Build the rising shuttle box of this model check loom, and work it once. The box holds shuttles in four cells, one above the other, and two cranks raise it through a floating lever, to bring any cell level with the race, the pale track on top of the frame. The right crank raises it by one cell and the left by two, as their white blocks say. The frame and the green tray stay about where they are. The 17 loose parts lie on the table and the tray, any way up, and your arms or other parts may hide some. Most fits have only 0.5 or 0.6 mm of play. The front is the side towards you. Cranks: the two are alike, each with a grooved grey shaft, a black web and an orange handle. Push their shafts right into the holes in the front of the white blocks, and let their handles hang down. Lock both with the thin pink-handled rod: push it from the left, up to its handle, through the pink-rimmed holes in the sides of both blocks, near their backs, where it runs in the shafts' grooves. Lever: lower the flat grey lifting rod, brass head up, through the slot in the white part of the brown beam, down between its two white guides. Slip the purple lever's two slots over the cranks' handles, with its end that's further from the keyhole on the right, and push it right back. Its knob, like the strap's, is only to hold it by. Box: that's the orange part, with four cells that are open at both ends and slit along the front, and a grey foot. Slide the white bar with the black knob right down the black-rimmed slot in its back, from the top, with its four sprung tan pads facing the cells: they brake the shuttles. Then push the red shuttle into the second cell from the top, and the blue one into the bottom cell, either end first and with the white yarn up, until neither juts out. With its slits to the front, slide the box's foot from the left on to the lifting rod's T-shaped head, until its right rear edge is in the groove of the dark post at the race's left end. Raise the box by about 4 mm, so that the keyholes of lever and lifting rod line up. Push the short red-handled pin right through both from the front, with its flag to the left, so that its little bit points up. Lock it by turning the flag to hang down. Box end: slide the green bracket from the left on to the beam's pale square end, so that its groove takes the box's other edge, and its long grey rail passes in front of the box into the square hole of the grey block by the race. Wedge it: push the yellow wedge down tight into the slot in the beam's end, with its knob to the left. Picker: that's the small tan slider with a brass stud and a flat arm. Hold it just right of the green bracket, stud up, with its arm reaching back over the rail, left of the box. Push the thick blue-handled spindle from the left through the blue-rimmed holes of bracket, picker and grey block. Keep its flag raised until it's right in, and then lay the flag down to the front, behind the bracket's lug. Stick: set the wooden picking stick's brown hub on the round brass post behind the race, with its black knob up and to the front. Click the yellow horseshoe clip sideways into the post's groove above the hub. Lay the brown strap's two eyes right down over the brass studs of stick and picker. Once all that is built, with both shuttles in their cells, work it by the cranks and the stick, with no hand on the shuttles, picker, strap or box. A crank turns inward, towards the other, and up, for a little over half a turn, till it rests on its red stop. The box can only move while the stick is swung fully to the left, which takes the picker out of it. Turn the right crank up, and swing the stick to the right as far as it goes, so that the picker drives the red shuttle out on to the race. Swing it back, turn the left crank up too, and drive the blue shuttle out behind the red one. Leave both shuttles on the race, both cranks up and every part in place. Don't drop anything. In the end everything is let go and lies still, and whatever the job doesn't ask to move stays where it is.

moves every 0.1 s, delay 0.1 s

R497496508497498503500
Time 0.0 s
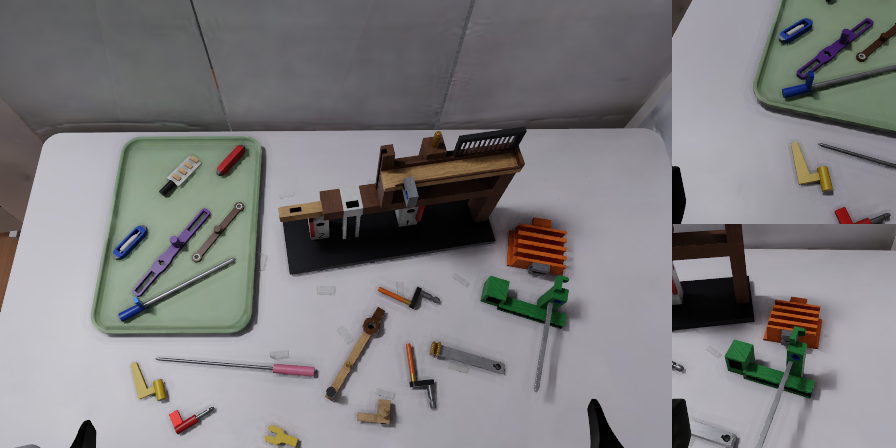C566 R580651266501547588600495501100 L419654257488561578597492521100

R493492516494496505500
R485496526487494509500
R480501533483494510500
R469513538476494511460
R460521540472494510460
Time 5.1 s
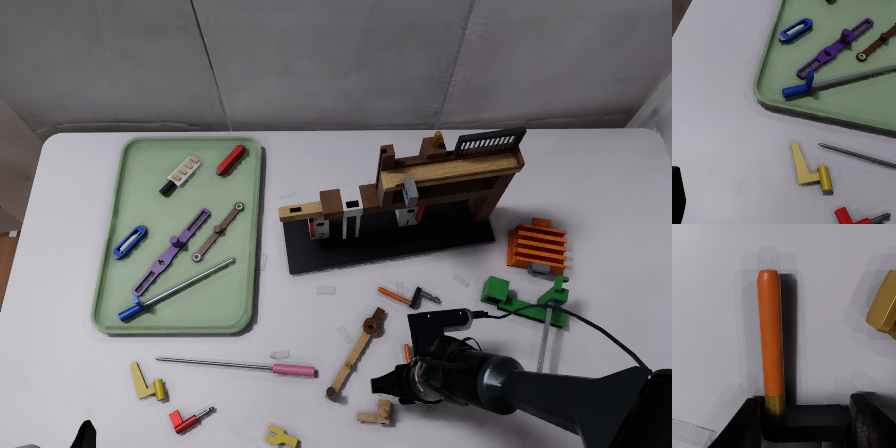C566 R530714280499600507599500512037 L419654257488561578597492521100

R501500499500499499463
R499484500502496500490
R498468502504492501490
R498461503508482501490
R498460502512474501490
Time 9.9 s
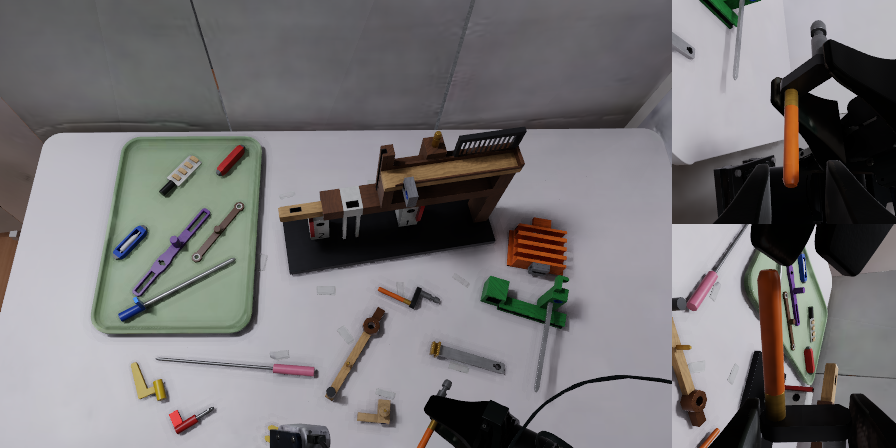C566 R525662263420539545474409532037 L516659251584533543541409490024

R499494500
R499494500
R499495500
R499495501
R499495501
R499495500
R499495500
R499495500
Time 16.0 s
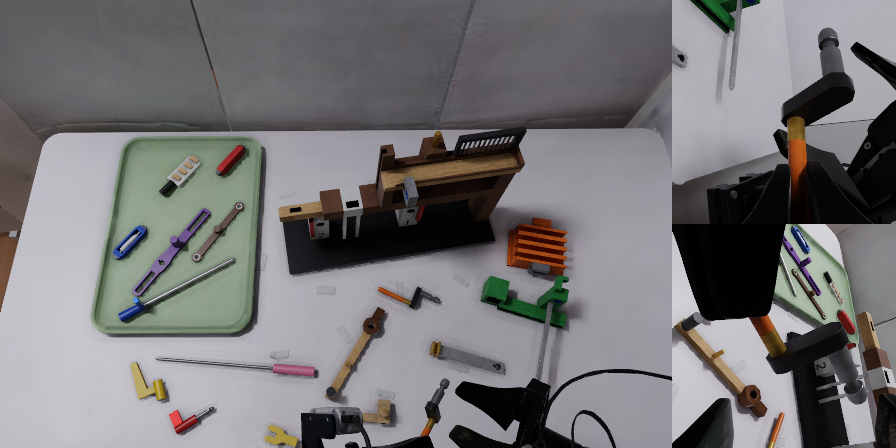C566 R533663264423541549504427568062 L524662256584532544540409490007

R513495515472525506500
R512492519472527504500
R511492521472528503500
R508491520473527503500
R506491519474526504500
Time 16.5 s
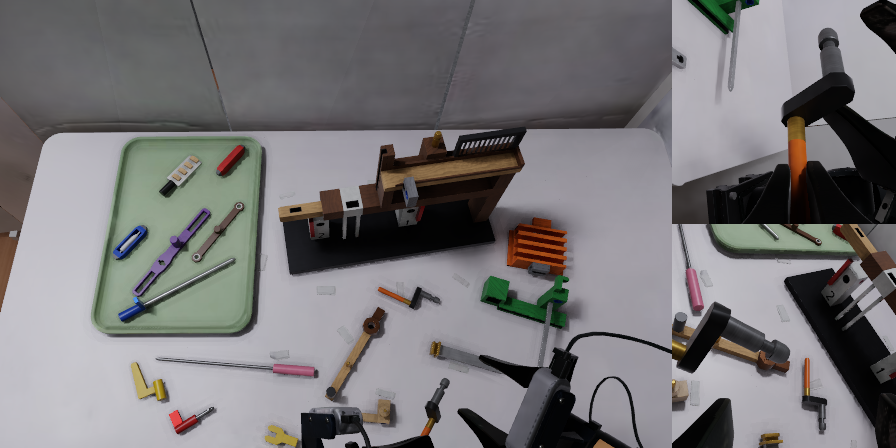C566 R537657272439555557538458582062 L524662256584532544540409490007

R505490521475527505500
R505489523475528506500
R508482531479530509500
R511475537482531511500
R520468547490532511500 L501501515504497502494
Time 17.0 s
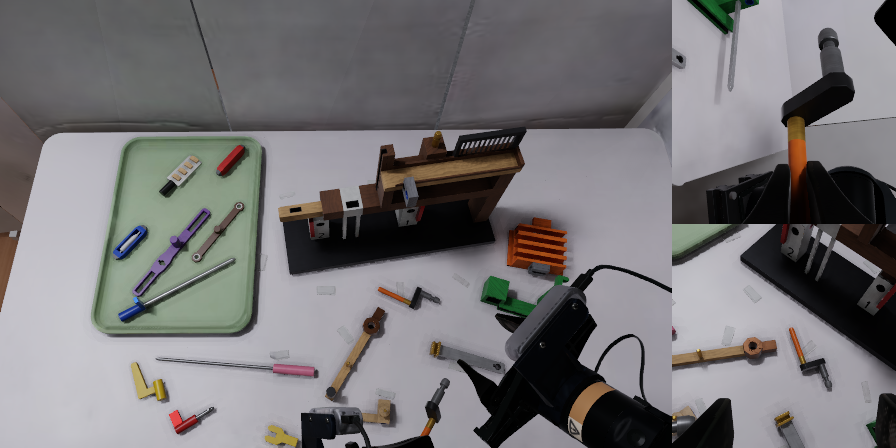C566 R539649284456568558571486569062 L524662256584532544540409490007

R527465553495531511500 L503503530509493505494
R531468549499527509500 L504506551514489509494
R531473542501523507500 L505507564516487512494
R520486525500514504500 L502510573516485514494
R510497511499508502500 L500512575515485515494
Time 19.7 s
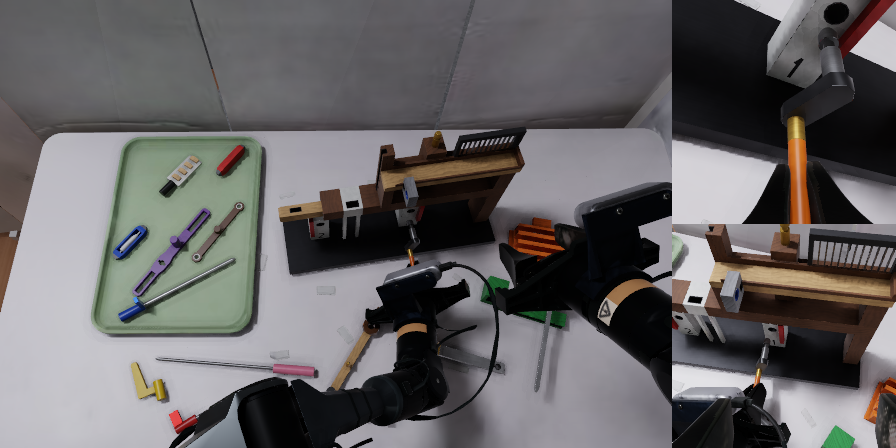C566 R550634306475566571594501533062 L530704325509543590587453514007

L504497501499501497494
L504497501499500497494
L504498501498500497494
L504498501498500497494
L504497500498500497494
L504497501498500497494
L504498501499500497494
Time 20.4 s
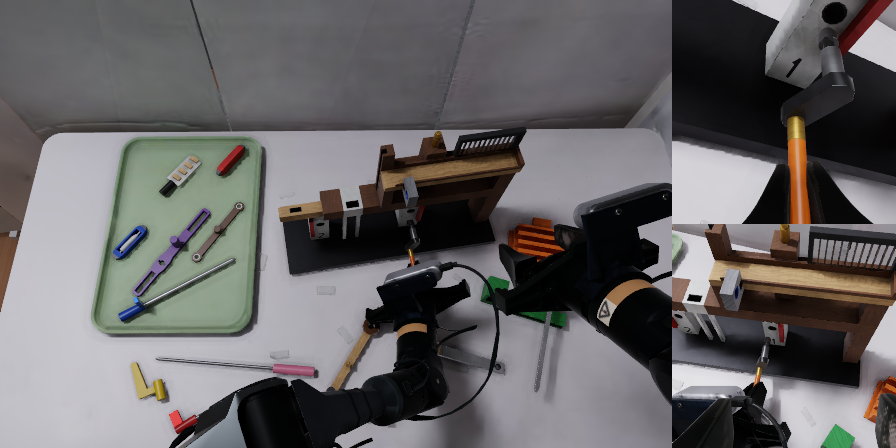C566 R550634306475566571594501533062 L530704325509543590587453514007

L504497501499500497494
L506495503498501497494
L507493505497501498494
L507494505497501498494
L505495504498501498494
L502496503
L500496503499499498494
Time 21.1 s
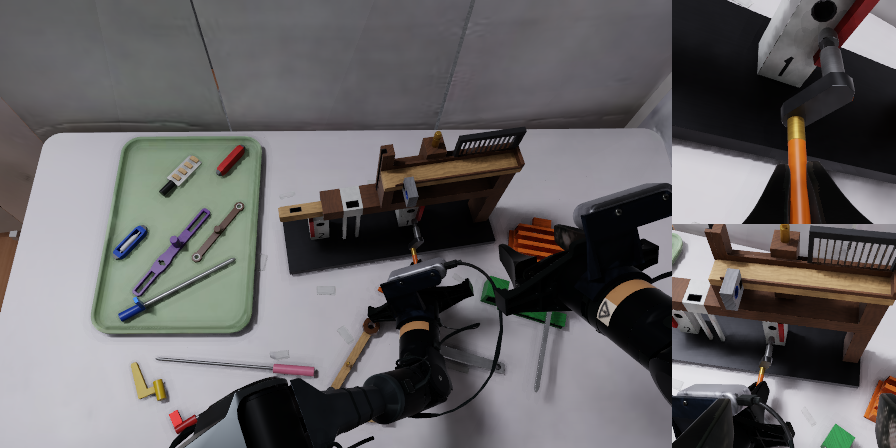C566 R550634306475566571594501533062 L531704325510544589588455513007

L500497503
L500496503
L500496503499499497494
L500496503499499497494
L500496503499499497494
L500496503499499497494
L500496503499499497494
L501497502
L502497501
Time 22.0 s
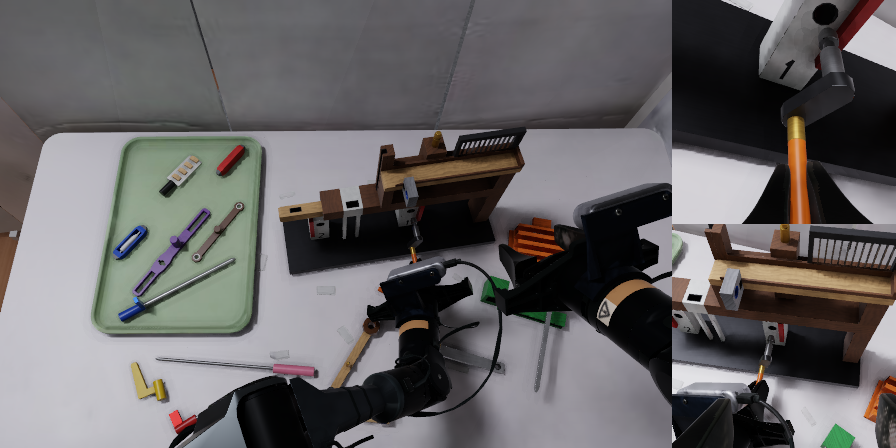C566 R550634306475566571594501533062 L531703326509544589588455513007

L502498500
L502498500
L502498500
L502498500
L502499500
L502499500
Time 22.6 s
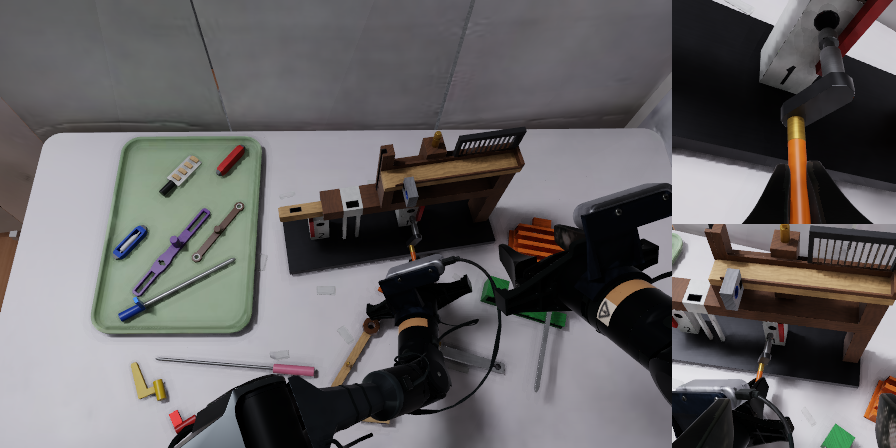C566 R550634306475566571594501533062 L531703326509544589588454514007

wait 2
L501499502
L501499503
L501498503
L501498502
L501499501
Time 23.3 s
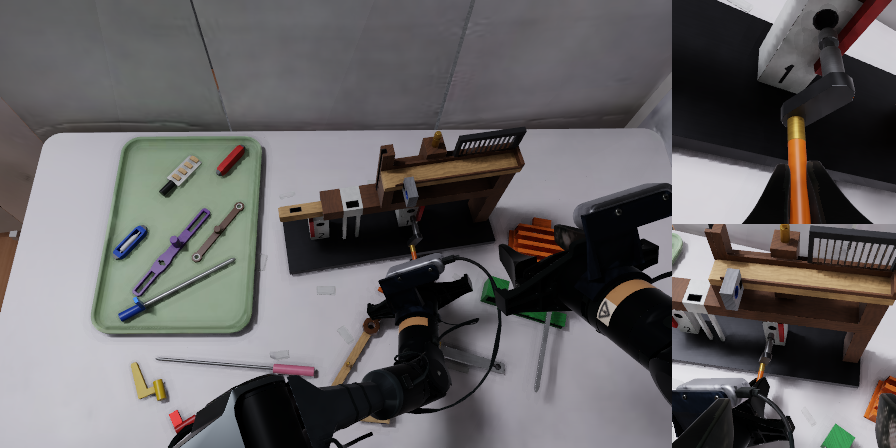C566 R550634306475566571594501533062 L531703326510545589587454514007

L501499501
L501499501
L502499500
L502498500
L502498500
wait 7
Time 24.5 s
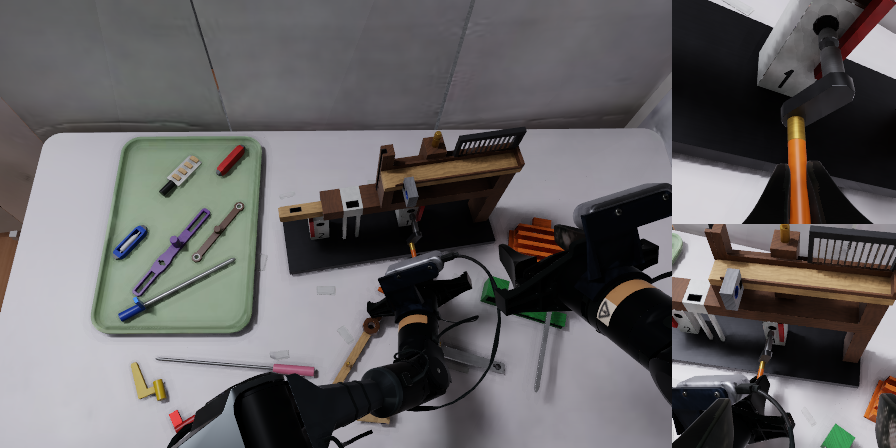C566 R550634306475566571594501533062 L531703327510545589587453514007

L500500502
L500500504
L500500506
L499500508
L498502508
L497503509
L498503506
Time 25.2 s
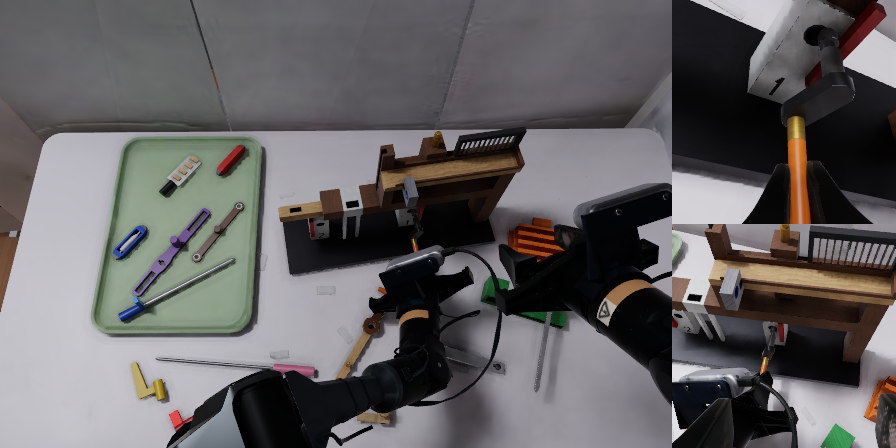C566 R550634306475566571594501533062 L532702329510545589586451514007

L497504505
L496504505
L496504505
L496503505
L496504505
L496504505
L496504505
L496503505
L495503505
L495504505
L495504505
L495504505
L495504497
L495505490
L495505492
L495504496
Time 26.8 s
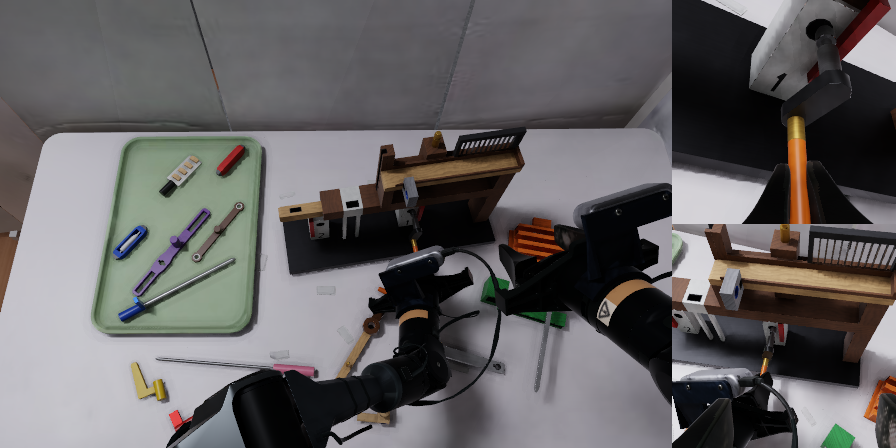C566 R550634306475566571594501533062 L532703328511545588587452514007

L496501499
L495501500
L494501500
L493500501
L494499501
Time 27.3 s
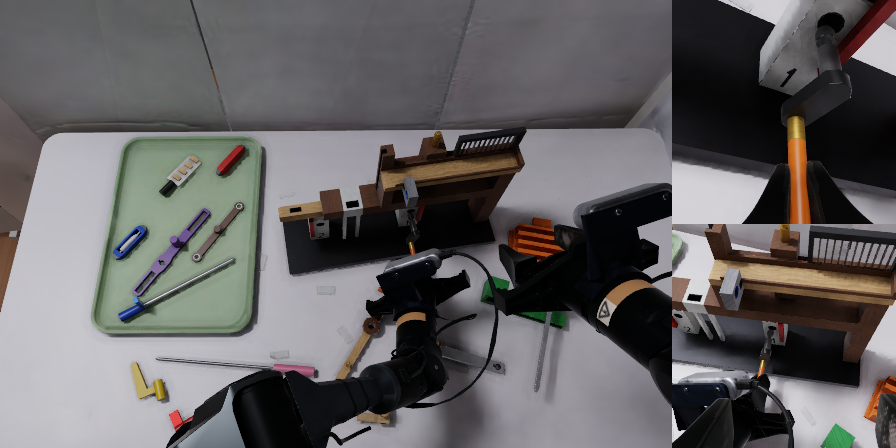C566 R550634306475566571594501533062 L531704328510545588587453514007

L495499501
L495499501
L495500501
L496500502
L496500502
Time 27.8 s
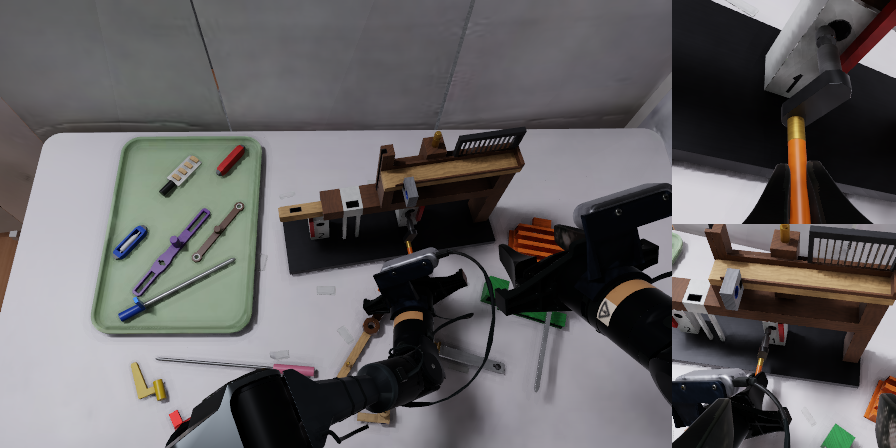C566 R550634306475566571594501533062 L530704328510545589587453514007

L500499504
L502499507
L502499506
L499499506
L496500506
L495500505
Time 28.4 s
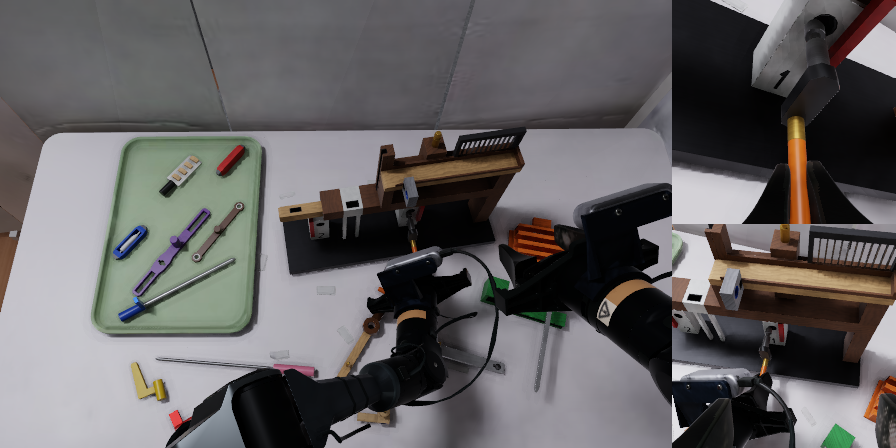C566 R550634306475566571594501533062 L532703329512545588587452513007

L495500505
L495500505
L495500505
L495500505
L495500505
L495500505
L495500505
L495500505
L495500505
L495500504
L495500504
L497500495
L498500486
L499499488
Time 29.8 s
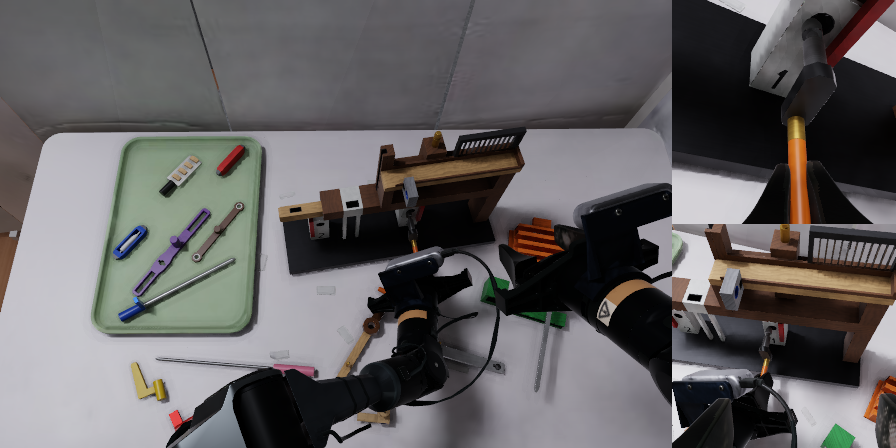C566 R550634306475566571594501533062 L532703329511545589587453513007

L501500490
L503499493
L504499495
L504498495
L504498495
L504498495
L504498495
L504497495
L504497496
L504497498
L504497499
L504499503
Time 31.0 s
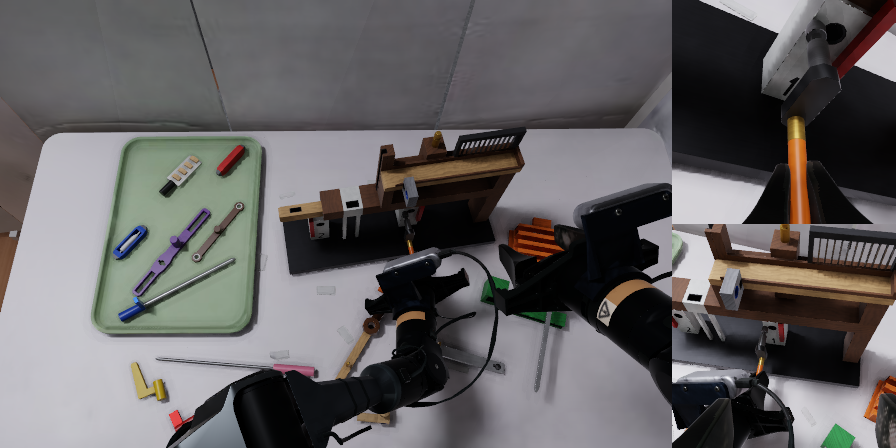C566 R550634306475566571594501533062 L530703329509544589587453515007

L504500506
L503500506
L500500505
L499501505
L498501505
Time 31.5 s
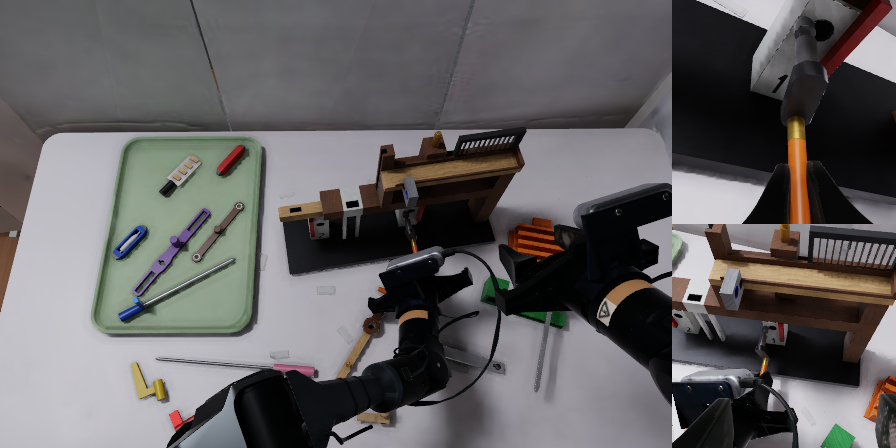C566 R550634306475566571594501533062 L532703329510545589587453514007

L498501505
L498501505
L498501505
L498501505
L498501505
L498501505
L498501504
L497501504
L497501504
L500501500
L502501496500499501494
L505501490
L506501486
L506501486
L508501483
L509502482
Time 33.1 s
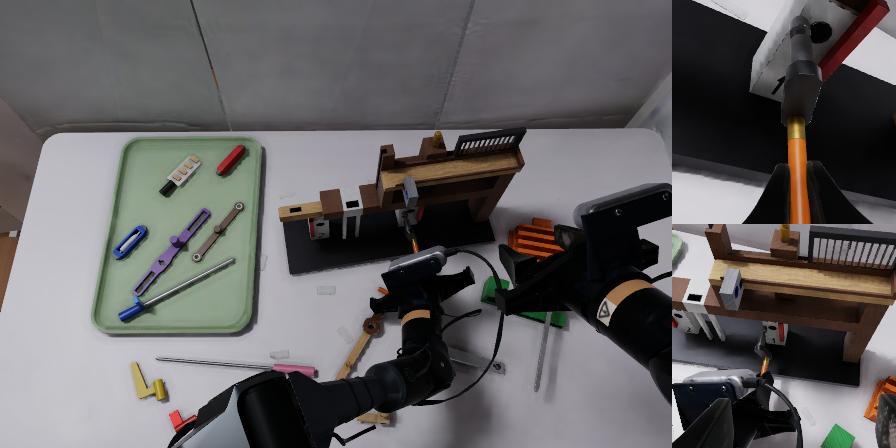C566 R550634306475566571594501533062 L532702329508544589587453515007

L511502479
L513502478
L512502480
L510502483
L508503488
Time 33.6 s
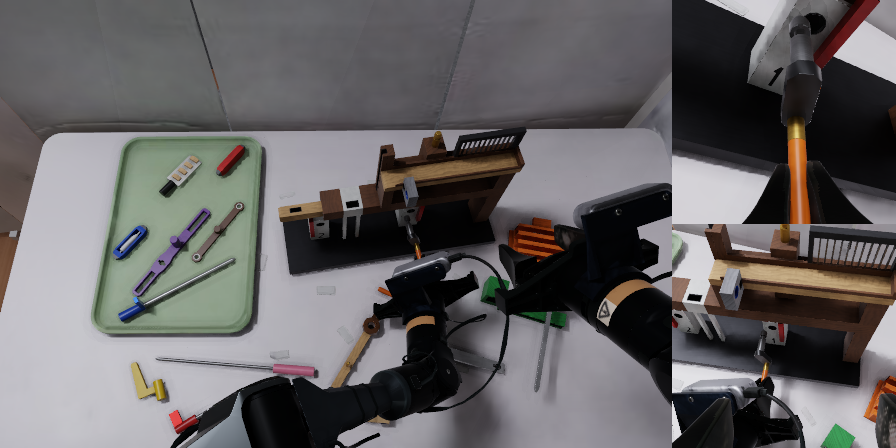C566 R550634306475566571594501533062 L533702327507544590587453516007

L507503492
L506502495
L505502495
L505502494
L505502494
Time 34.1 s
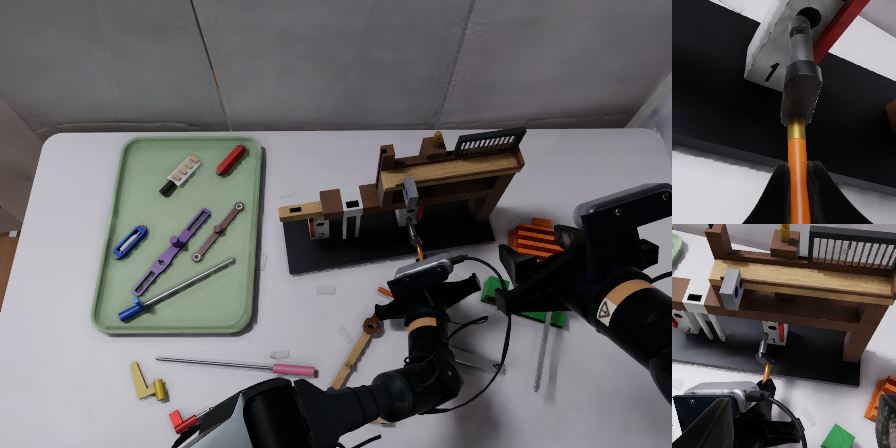C566 R550634306475566571594501533062 L534702326508544590587453516007

L504502494
L504502494
L504502494
L505502494
L505502494
L504502494
L504502494
L504502494
L504502494
L504502494
L505502496
L505502499
L503501504
L502501507499502499494
L501501506
L501500504
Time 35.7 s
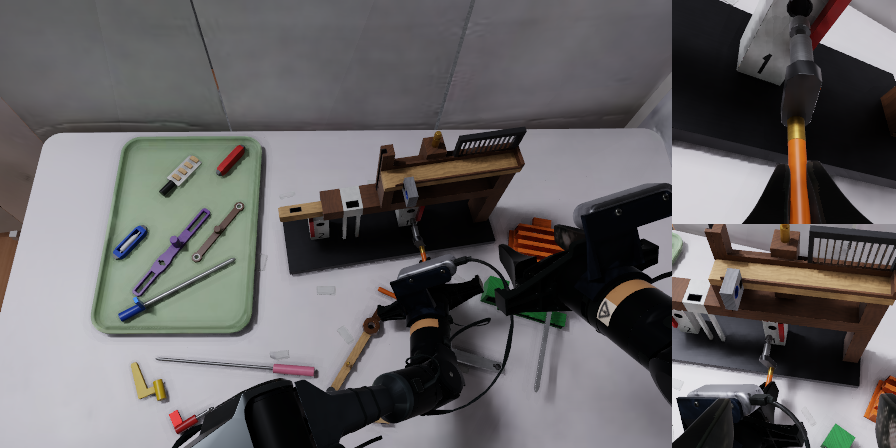C566 R550634306475566571594501533062 L535703326509545589587453514007

L500499503
L500499503
L501499502
L501499502
L501499502
L501499502
hold
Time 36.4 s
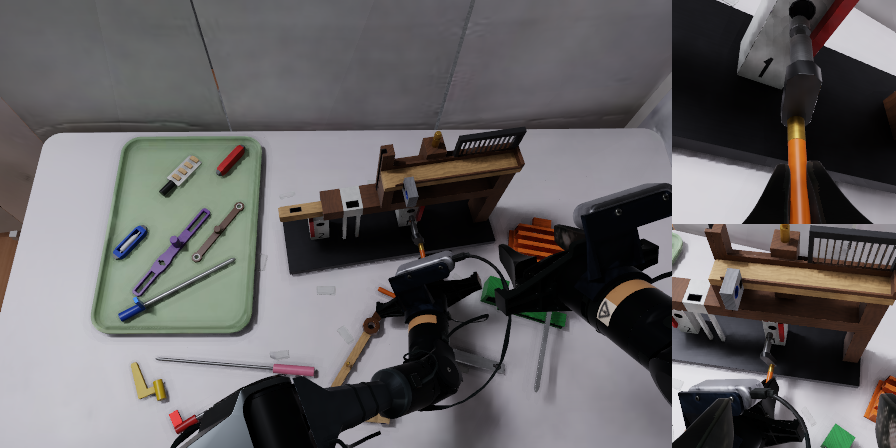C566 R550634306475566571594501533062 L535703327510545589587453514007

hold
hold
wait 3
L501499502
L501499504
L500499506
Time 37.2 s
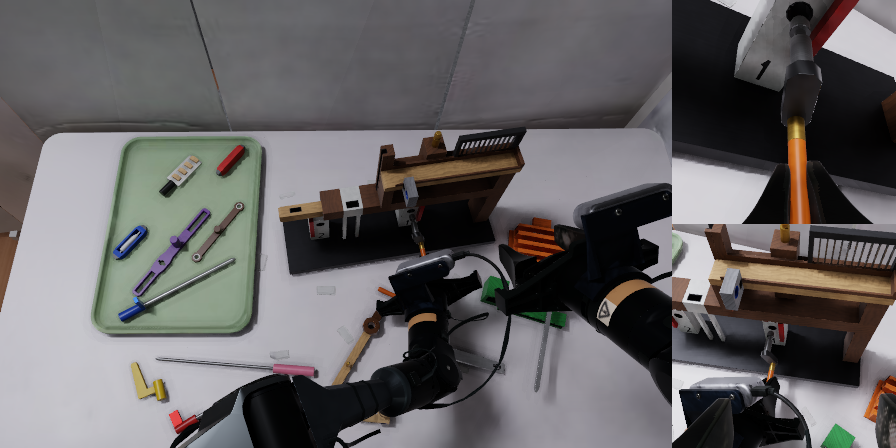C566 R550634306475566571594501533062 L535702328510545589587453514007

L499500508
L499502508
L498502509
L498503506
L497503505
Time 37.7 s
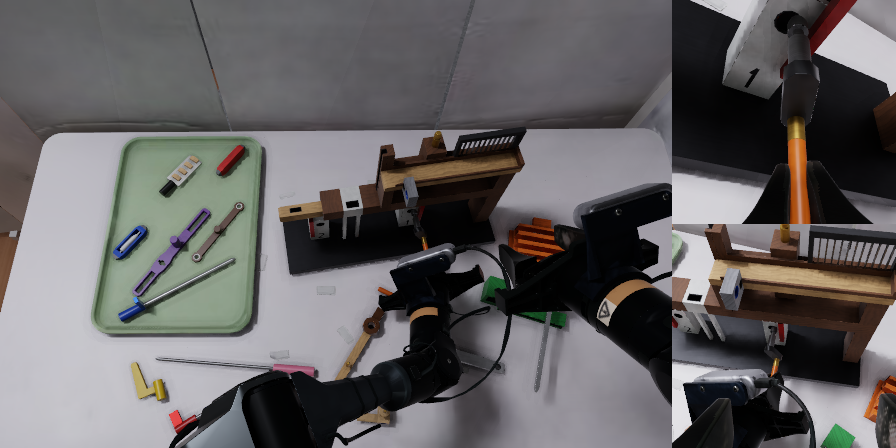C566 R550634306475566571594501533062 L536702329511545589586451513007

L496503505
L496503505
L496502505
L496502505
L496503505
L495503505
L495503505
L495503505
L495503505
L495503505
L495503505
L495503498
L495503490
L494503492
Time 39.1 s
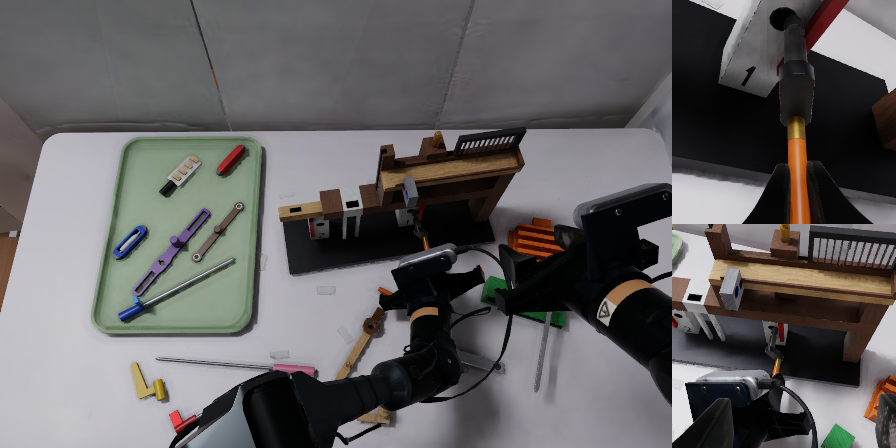C566 R550634306475566571594501533062 L536702329512545589587452513007

L495501494
L496498497501499500494
L496496499
L496496498
L497495498
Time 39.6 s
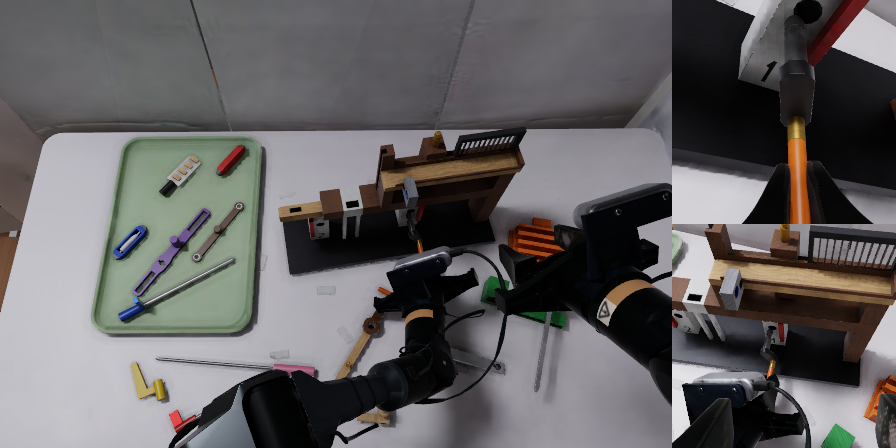C566 R550634306475566571594501533062 L534704329511546588588454513007

L496495498
L496494499
L496494499
L497495500
L497495501
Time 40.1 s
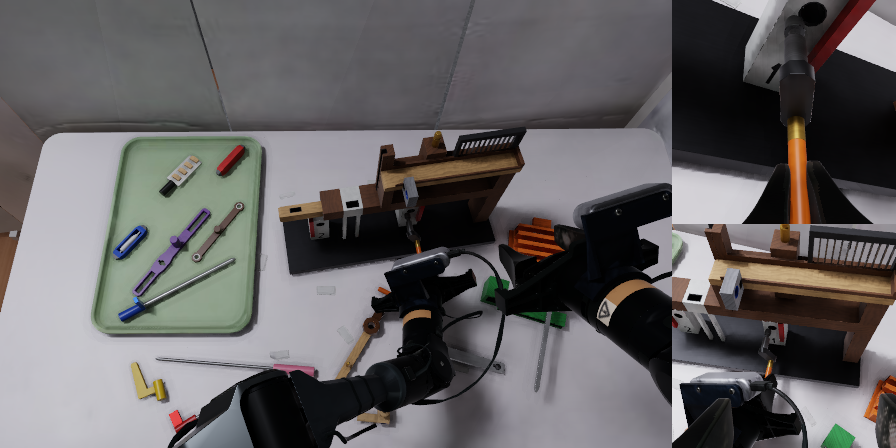C566 R550634306475566571594501533062 L533704329511545588588455513007

L497495502
L500495504
L502495507
L502495507
L500496506
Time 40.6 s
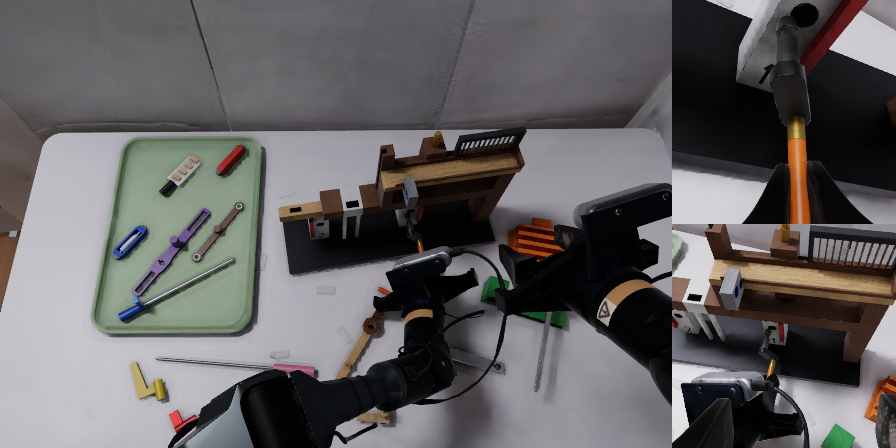C566 R550634306475566571594501533062 L535703329512545589588453512007

L496499506
L495499506
L495499506
L495499506
L495499506
L496499506
L496499505
L496499505
L496499505
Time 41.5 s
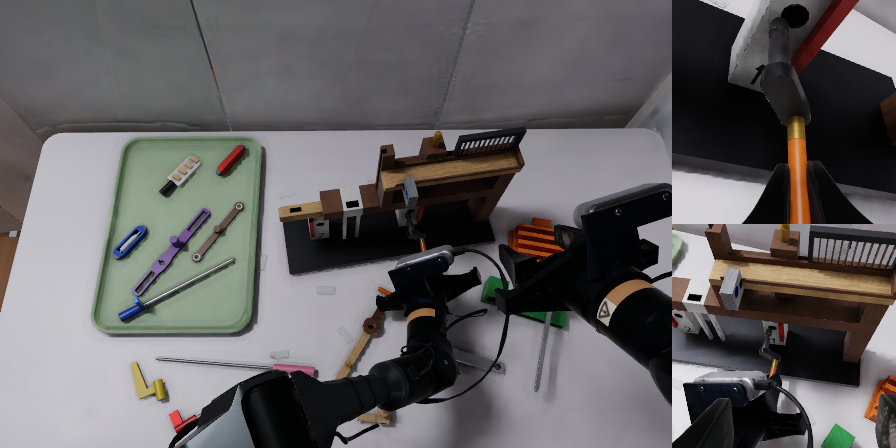C566 R550634306475566571594501533062 L535703329512545589587453512007

L496499505
L496499505
L499498499
L501497493
L504496489
L506496484
L506496484
L506496483
L509497480
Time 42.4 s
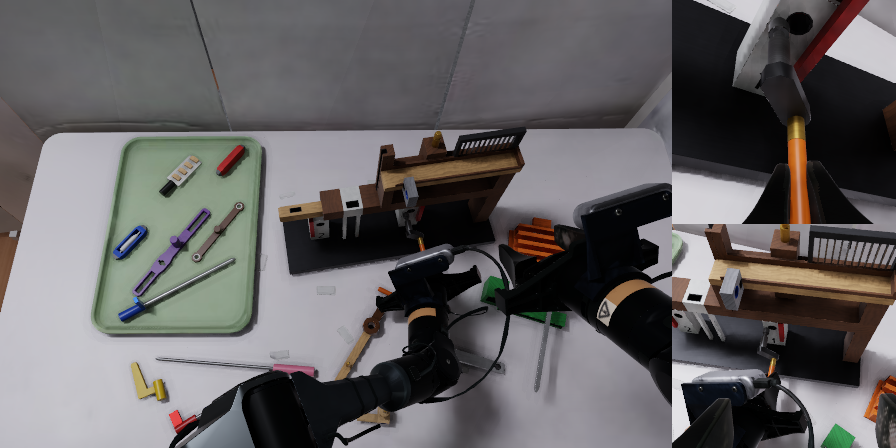C566 R550634306475566571594501533062 L535702329509545589587453515007

L511497477
L512497477
L511498480
L509498483
L508498488
